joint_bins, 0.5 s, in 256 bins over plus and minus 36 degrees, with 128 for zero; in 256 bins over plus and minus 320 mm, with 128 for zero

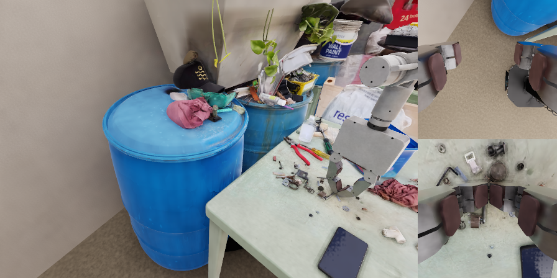R joints 31 66 120 70 138 -63 -104, 546 -472 8, 1 0 -100, -86 -51 -1, 13. L joints -80 22 18 -103 55 -124 136, 267 511 272, 30 -2 -96, 0 -100 2, 102. Torso joints 24. Base. Camera 56 -1 578, 83 0 -56, 0 -100 0

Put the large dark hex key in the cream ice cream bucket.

128 126 134 134 119 129 102 31 128 128 128 128 128 128 128 255 128 128 128 128
